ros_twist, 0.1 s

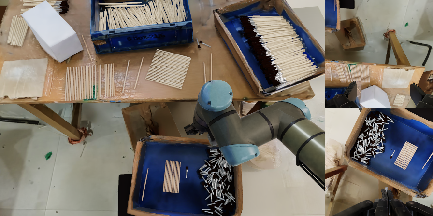R 403 -125 394, 3 -4 -100, -25 97 -4, 3. L 375 435 676, 49 0 -87, 0 100 1, 88. Camera 181 35 1177, 38 -4 -92, -11 -99 0

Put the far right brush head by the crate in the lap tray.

right_twist: {linear: {x: -0.180, y: 0.045, z: -0.224}, angular: {x: 0.05, y: -0.02, z: -0.50}}
right_gripper: {position: 0.000}
left_twist: {linear: {x: 0.000, y: 0.000, z: 0.000}, angular: {x: 0.00, y: 0.00, z: 0.00}}
left_gripper: {position: 0.088}
